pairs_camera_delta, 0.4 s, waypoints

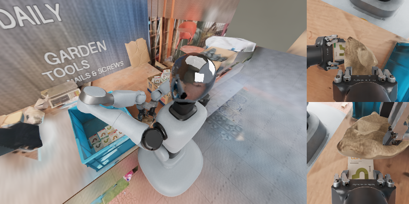R -36 202 1134, -19 89 41, -89 -34 32, 63. L -100 163 1041, 0 68 73, -47 65 -60, 51. Camera 991, 0 -68 -74

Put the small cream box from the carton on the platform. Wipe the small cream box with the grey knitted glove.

R: position x=-2 y=+0 z=+1 rotation rx=+0.0 ry=-0.3 rz=+0.4 grip=+19 | L: position x=+0 y=+0 z=+0 rotation rx=+0.1 ry=+0.0 rz=+0.0 grip=-41
